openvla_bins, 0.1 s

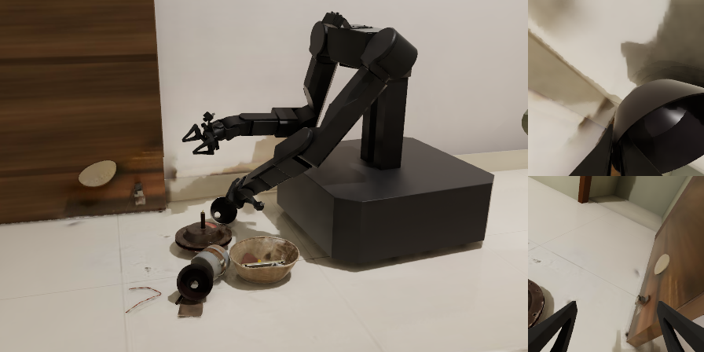R -268 -111 2074, -83 43 -35, -55 -57 61, 79. L -136 93 2135, -55 37 75, -31 74 -60, 6. Camera 902, 0 -94 -34

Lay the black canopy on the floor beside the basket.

128 128 128 128 128 128 203 128 128 128 128 128 128 0
